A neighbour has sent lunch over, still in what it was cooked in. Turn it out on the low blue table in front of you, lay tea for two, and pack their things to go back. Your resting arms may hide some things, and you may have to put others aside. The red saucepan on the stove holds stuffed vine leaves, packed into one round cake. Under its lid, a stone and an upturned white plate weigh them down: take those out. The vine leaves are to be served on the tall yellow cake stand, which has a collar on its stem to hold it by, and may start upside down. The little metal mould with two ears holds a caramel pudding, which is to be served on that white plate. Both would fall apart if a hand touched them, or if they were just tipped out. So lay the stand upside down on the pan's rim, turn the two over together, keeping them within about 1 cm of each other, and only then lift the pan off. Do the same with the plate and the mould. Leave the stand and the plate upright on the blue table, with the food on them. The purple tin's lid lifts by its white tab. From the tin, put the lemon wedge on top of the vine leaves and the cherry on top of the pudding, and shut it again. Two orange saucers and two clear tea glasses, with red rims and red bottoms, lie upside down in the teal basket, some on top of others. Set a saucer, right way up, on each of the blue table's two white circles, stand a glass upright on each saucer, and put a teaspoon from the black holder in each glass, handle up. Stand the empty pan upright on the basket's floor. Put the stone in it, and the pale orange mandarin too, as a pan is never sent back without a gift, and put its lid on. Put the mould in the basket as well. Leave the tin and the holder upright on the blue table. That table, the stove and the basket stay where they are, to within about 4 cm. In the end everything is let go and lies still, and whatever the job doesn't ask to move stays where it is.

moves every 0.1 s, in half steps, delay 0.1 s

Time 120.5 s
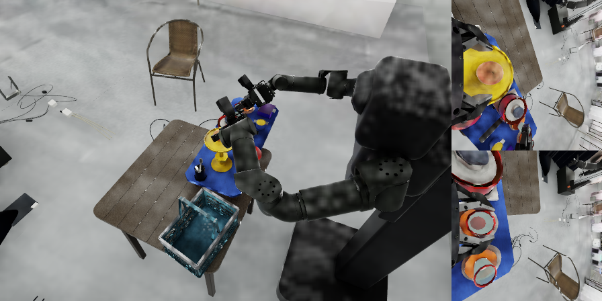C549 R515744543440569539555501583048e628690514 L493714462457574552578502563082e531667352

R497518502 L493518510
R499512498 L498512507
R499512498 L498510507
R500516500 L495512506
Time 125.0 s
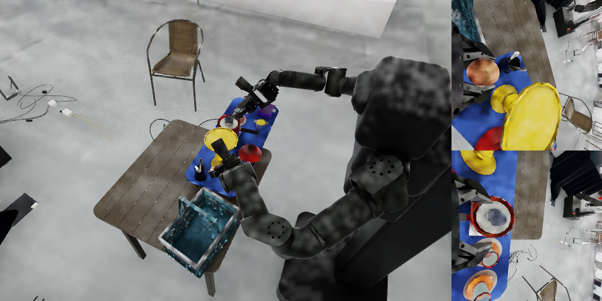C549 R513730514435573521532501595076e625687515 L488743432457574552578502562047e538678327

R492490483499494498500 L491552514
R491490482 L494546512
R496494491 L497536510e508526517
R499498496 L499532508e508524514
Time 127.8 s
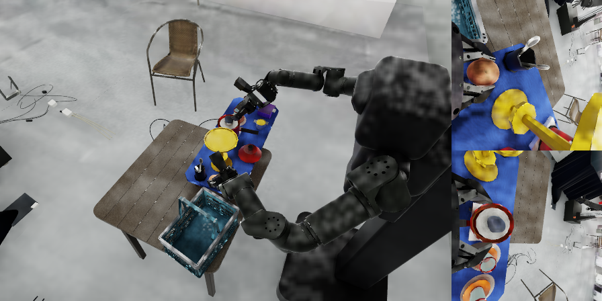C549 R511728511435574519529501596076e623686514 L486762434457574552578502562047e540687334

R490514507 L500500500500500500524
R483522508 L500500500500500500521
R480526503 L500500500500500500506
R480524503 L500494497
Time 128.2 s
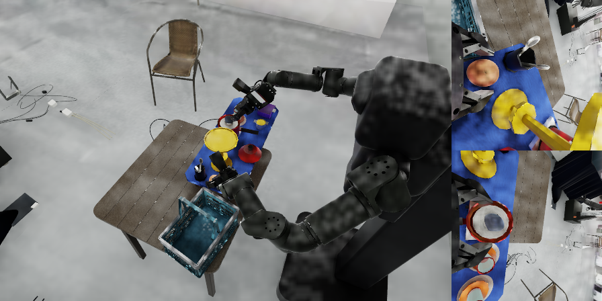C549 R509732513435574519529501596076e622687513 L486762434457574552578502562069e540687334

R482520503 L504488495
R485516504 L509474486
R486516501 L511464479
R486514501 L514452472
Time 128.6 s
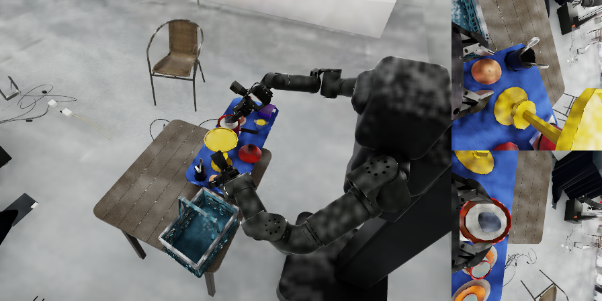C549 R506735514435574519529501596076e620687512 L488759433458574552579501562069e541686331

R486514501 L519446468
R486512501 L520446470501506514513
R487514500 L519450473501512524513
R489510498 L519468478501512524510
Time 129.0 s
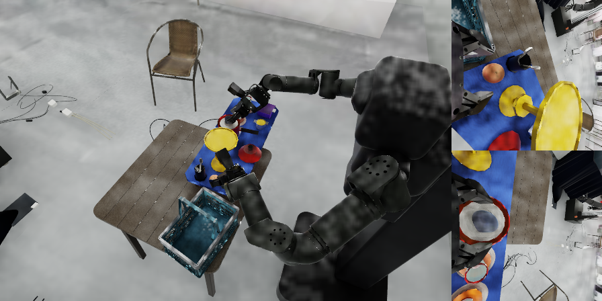C549 R504738515435574519529501596076e618687511 L491748428454571554580506560076e541682323

R494506499 L515484481500510520500
R493502498 L515490483499510518500
R494504499 L513488485499508518500
R495502496500498500460 L518480484501512524500
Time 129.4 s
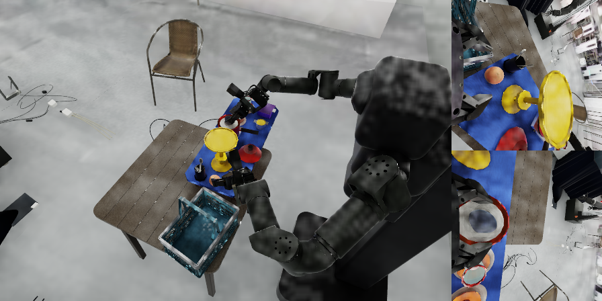C549 R503739515435574519529501596076e617687510 L494743425447562558582520553082e544680314

R498500497500498500460 L521474479501516532500
R498500497501500502460 L526476475500516533500
R499502498501500502460 L529476475500516533500
R499502498500500500460 L527474477500516533500
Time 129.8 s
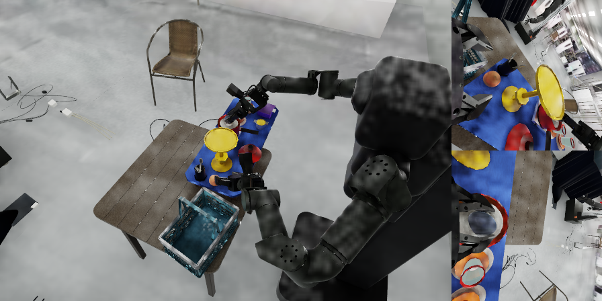C549 R503739515435573519529500596045e616687510 L498736422441547565580540544082e548677307

R499500498500500500460 L525476473500516533500
R499500498500500500460 L523474475500516533500
L525476473500516533500
L525474476500516533500
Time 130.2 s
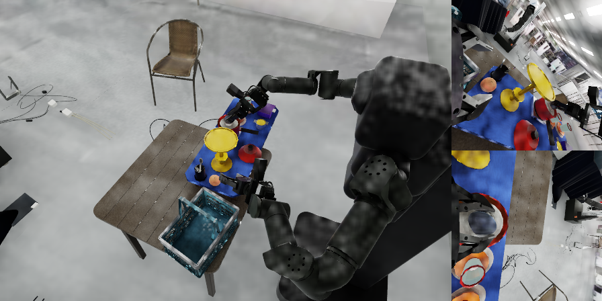C549 R503739515435573519529500596045e616687510 L502729418439531573572559535082e552675301

L523476475500516533500
L523472475500516533500
L523474475500514533500
L525472476500514533500
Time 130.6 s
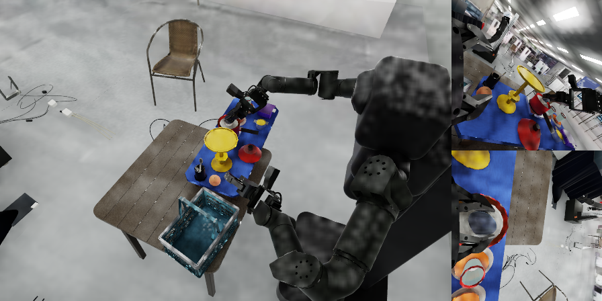C549 R503739515435573519529500596045e616687510 L507723414442515580559576528082e556671296

L525474476500516533500
L522474476500516533500
L519474475500516533500
L521472474501516534500
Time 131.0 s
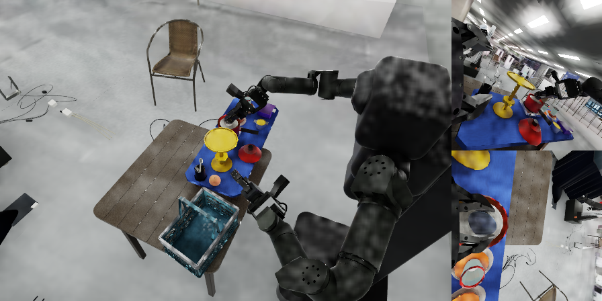C549 R503739514435573519529500596045e616687510 L512716410451501587542588522082e559668292

L518472474501514534500
L519472475498514534500
L520470477500514536500
L517468477501516534500
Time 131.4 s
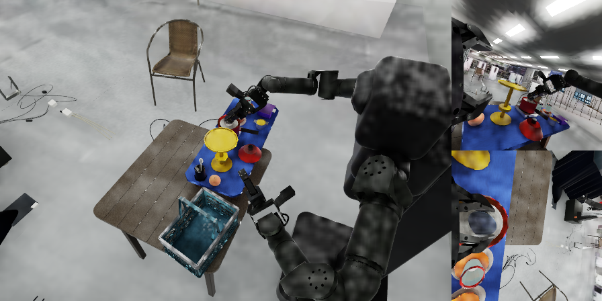C549 R502739515435573519529500596045e616687510 L517710406463489592520596519082e561665289

L516472478500514533500
L505482484500508520500
L506482488501508517500
L509478488501508522500
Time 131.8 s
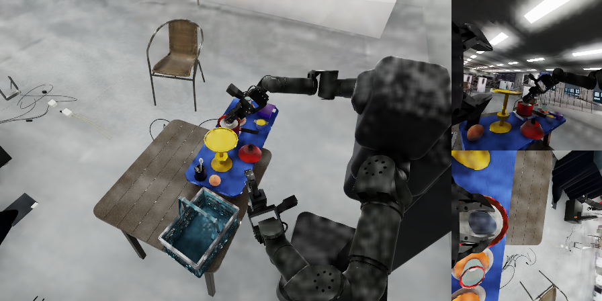C549 R502739515435573519529500596045e616687510 L521706403474484595505598518082e563663288

L507478487500506520500
L503486490500504513500
L504486492501504512500
L505486494503506513500
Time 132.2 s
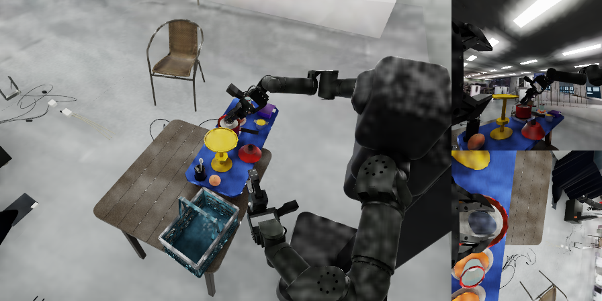C549 R502739515435573519529500596045e616687510 L522703401480481596495598519082e563662287

L504486492500506513500
L501488492500504510500
L500488493502502509500
L501490494502502509500
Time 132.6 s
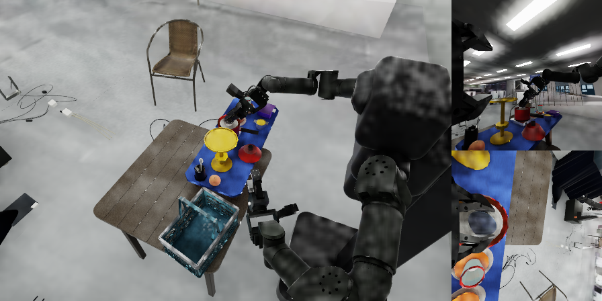C549 R502739515435573519529500596045e616687510 L524701400484479596490598520082e564661286

L500494497499502506500
L496496498
L496496498
L496498498
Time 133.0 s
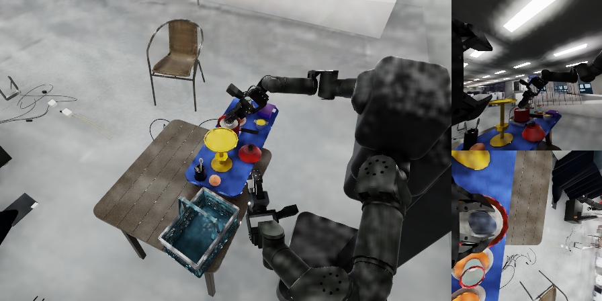C549 R502739515435573519529500596045e616687510 L524700400486479597488597520082e564661286

L499498498
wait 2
R500494500
R500488500
R501472502
R504458505
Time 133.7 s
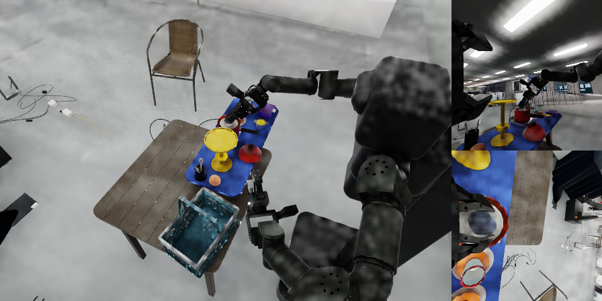C549 R503738514435574519528500596045e617687511 L524700400486479597487597520082e564660286

R513458517
R523466523
R537484535500504500490
R546500540500506500490
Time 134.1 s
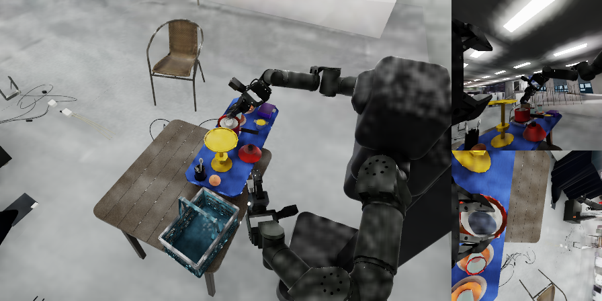C549 R506732517435573519529501596045e620685513 L524700400486479597487597520082e564660286

R554512544500506500490
R556514543
R557516545500504500490
R558516546500506500490
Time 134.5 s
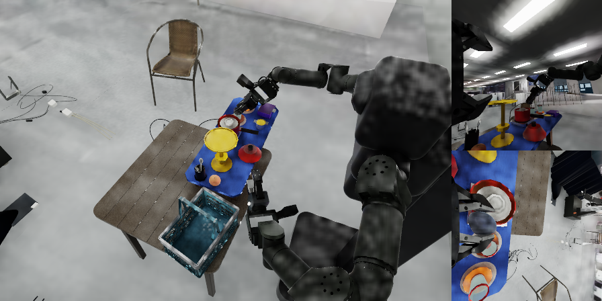C549 R516733525435573521532501595045e630685518 L524700400486479597487597520082e564660286

R557516545
R557516545500504497490
R557514545502506499490
R556514543
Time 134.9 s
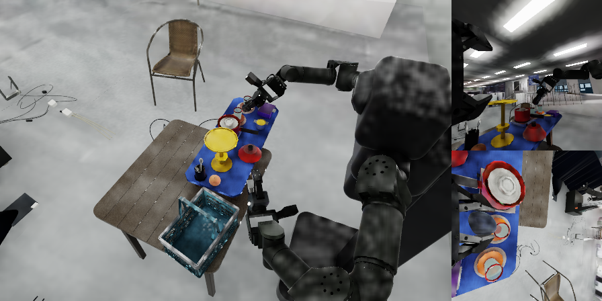C549 R527736534436573523535500594045e640683521 L524700400486479597487597520082e564660286

R558516543500504500490
R558516546502506499490
R557516545e546488505
R557516542499504498490
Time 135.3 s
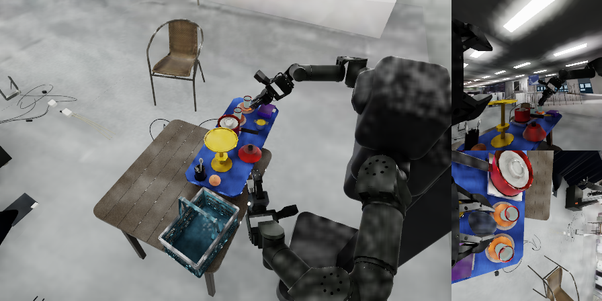C549 R539740544437573525538500593045e651679523 L524700400486479597487597520082e564660286

R558516546499506498490
R558516546
R554518542502504499490
R550518540502506499490
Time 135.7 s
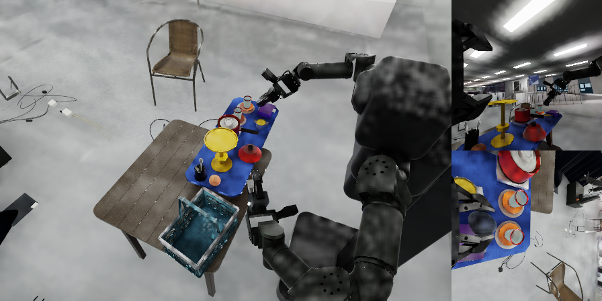C549 R550743553438573527541500591045e659675524 L524700400486479597487597520082e564660286

R542518528
R535518526500504500490
R526522521
R521524514
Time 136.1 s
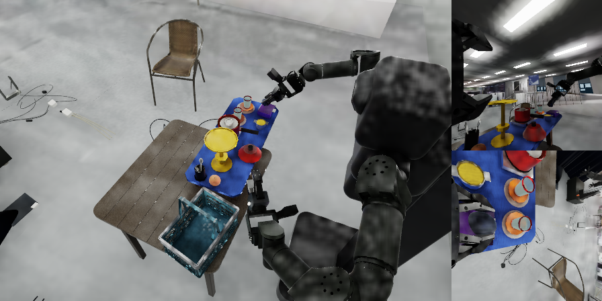C549 R556746557438573529543501590045e663672525 L524700400486479597487597520082e564660286

R514522509
R512520509
R506520505
R503520500
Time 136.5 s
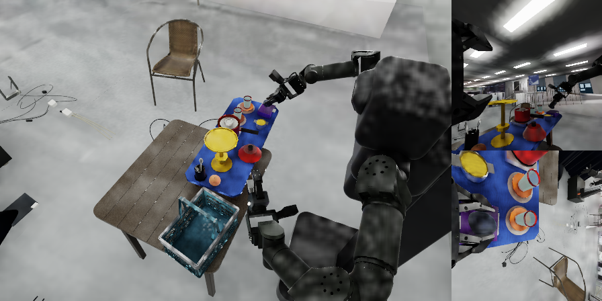C549 R558750559438573529543500590045e664673524 L524700400486479597487597520082e564660286

R502514499
R500512500
R500514500
R502514499
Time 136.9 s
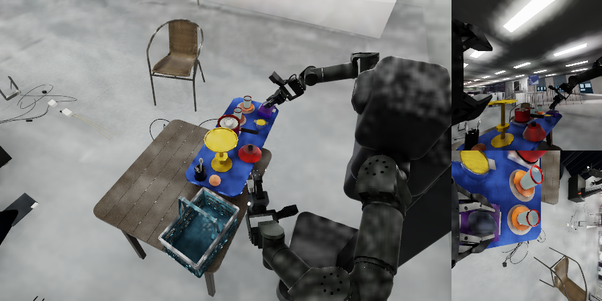C549 R558753559438573529543500590045e664674524 L524700400486479597487597520082e564660286

R500510500
R500512500
R500508497
hold
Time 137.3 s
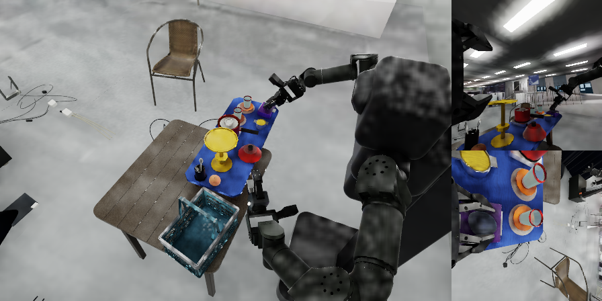C549 R559755559438573529543500590045e663676523 L524700400486479597487597520082e564660286

hold
hold
hold
R500500500500500500518
R501500502499500498518
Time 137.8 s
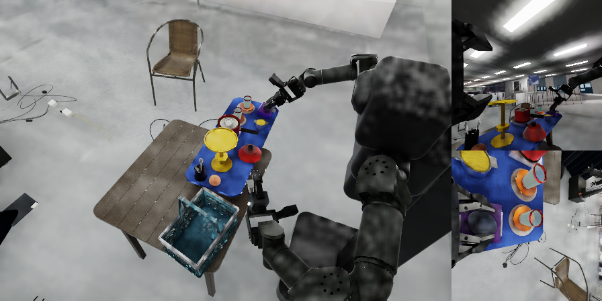C549 R558755559438573529543501590045e663676523 L524700400486479597487597520082e564660286

R501500502500500500516
R498500501500500500505
hold
hold
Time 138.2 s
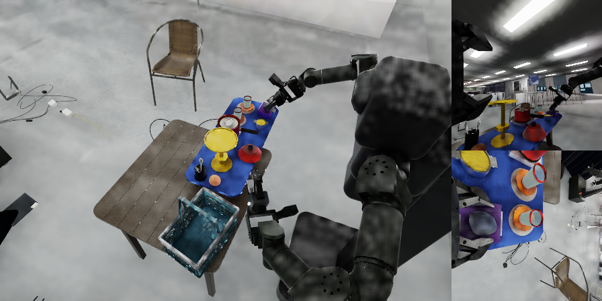C549 R559755559438573529543500590061e663676523 L524700400486479597487597520082e564660286

hold
R503496498
R508490497
R516476495
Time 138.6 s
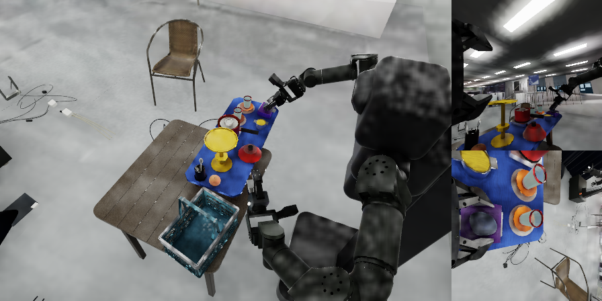C549 R559755559438573529543501590061e664675524 L524700400486479597487597520082e564660286

R522466493
R525462483
R525462473
R515474461502500499521
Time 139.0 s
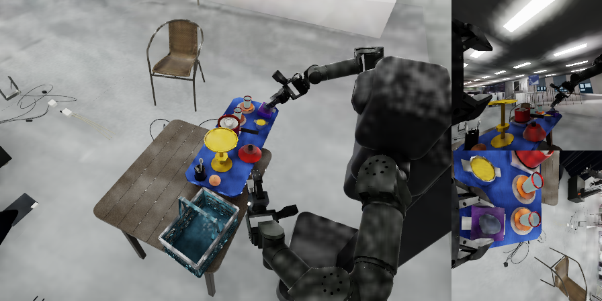C549 R563748556438573529543501590061e667667525 L524700400486479597487597520082e564660286

R508484454502500499521
R496498442498500501515
R490506437
R486514433498500501500
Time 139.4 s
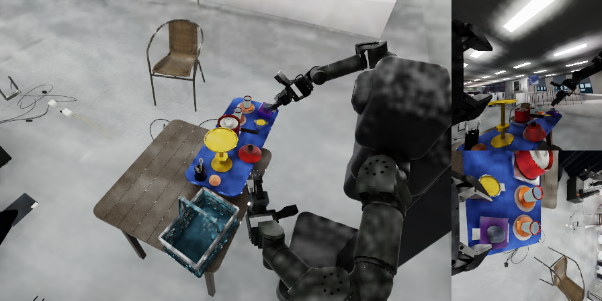C549 R563745546438573530544500590082e669663525 L524700400486479597487597520082e564660286

R483514435500500503500
R486512445
R487512450
R488510461
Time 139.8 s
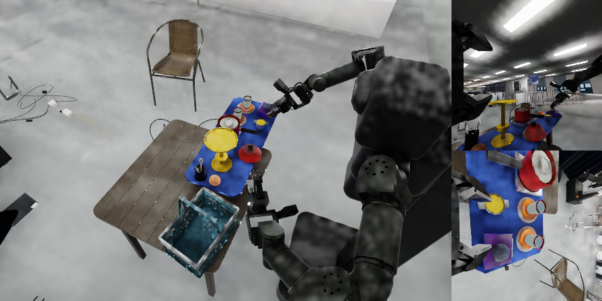C549 R560747536438572531544500590082e669668524 L524700400486479597487597520082e564660286

R489506466498502501500
R491504472
R492504473
R494502479
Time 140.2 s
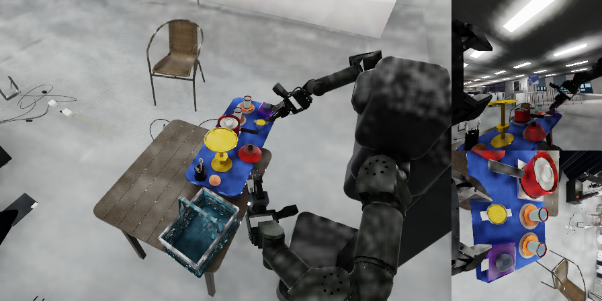C549 R558749529438572531545501589082e668673523 L524700400486479597487597520082e564660286

R494502482
R496502488
R496502488
R495502486501500502500
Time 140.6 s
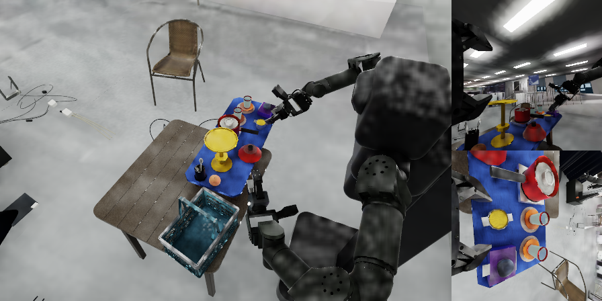C549 R557749526438572531545501589082e667675523 L524700400486479597487597520082e564660286

R495502486
R497502487
R497502487
R497502490
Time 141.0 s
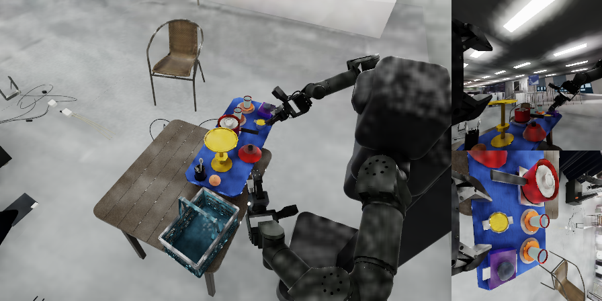C549 R557750524437571531545501589082e667676522 L524700400486479597487597520082e564660286

R496500495
hold
hold
hold
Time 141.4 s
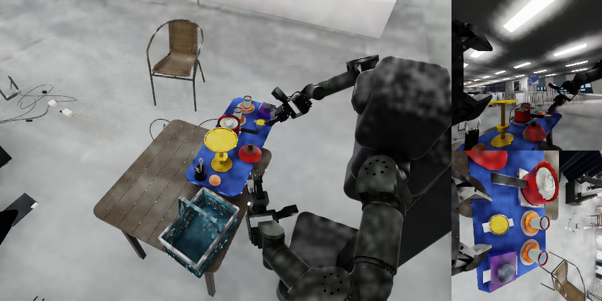C549 R556750523437571531545501589082e666677522 L524700400486479597487597520082e564660286

hold
R497504502
R494508505
R487516510
R481520512
R480522513
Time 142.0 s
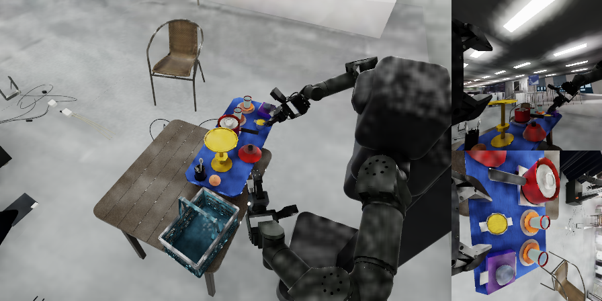C549 R554753525437571531545501589082e665680521 L524700400486479597487597520082e564660286

R480520510
R482516509
R485514507
R486512508
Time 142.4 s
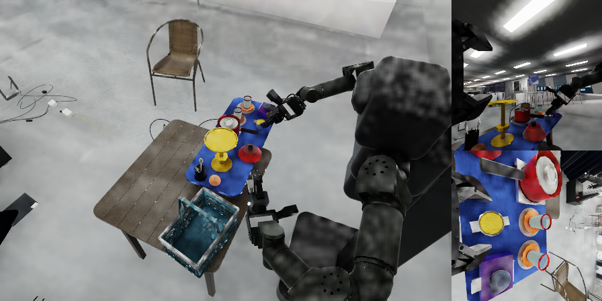C549 R550756527437571531545501589082e662684520 L524700400486479597487597520082e564660286

R488512507
R489512506
R491512504
R494508502
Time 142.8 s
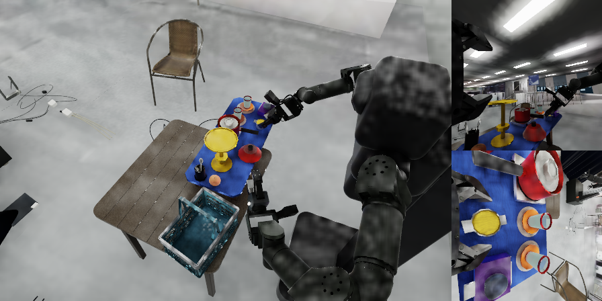C549 R549758528437571531545501589082e660686519 L524700400486479597487597520082e564660286

R492506503
R490508503
R494506502
R496504501
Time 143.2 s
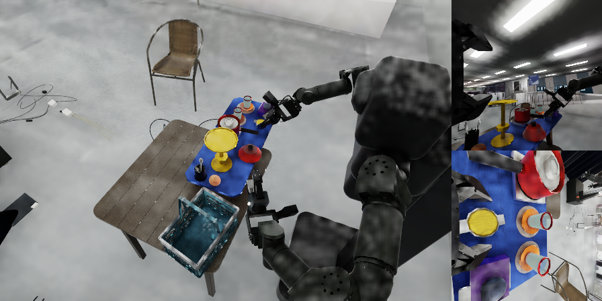C549 R547760529437571531545501589082e659688518 L524700400486479597487597520082e564660286

R497504502
R497504500500500500460
R499502498500500500460
R500500500500500500460
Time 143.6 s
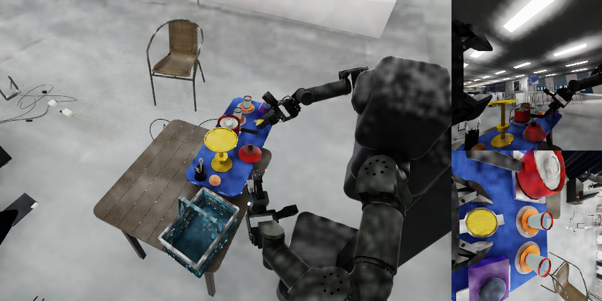C549 R547761529437571531545501589058e658688518 L524700400486479597487597520082e564660286

R500500500500500500460
R500498500500500500460
R500498500500500500460
hold
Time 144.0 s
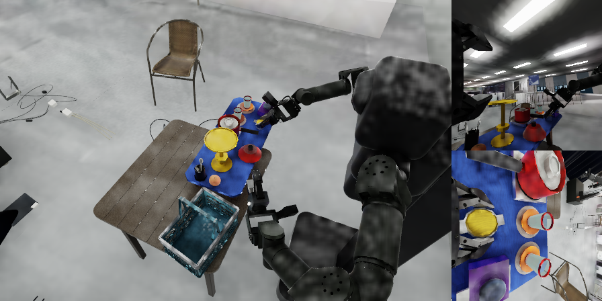C549 R547761529437571531545501589058e658688518 L524700400486479597487597520082e564660286

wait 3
R498492501 L500500500501498504500
R500484503 L501500502502498506500
R500466503 L505504504503496510500
R498452501 L506506505503494518500
R489442483502496503490 L510508507505490524500
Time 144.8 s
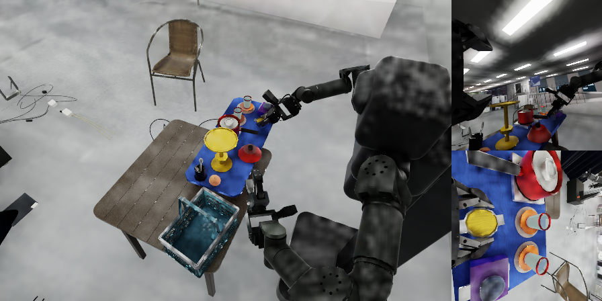C549 R547757528438572531545501589058e658687519 L523700400485476596479596520082e564661286

R483438468502492503490 L512508509507488525500
R488460474501494502490 L512508506504494515500
R485464471501490502490 L509508506504496512500
R483464455500484500490 L506506505505494519500
